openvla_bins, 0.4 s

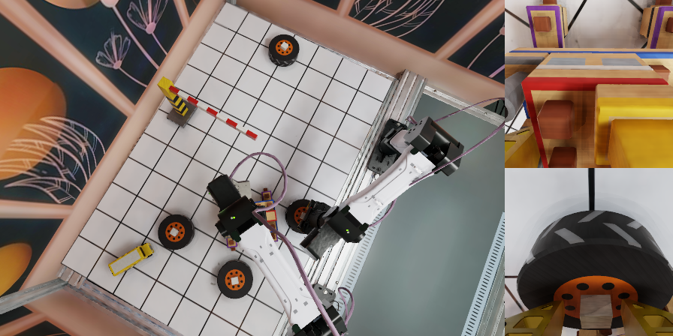R 168 152 855, -22 6 97, -47 87 -16, 41. L -25 144 771, 0 20 98, 99 -12 2, 63. Camera 924, 0 -18 -98

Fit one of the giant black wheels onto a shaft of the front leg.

128 128 128 128 128 128 111 128 128 128 128 128 128 139
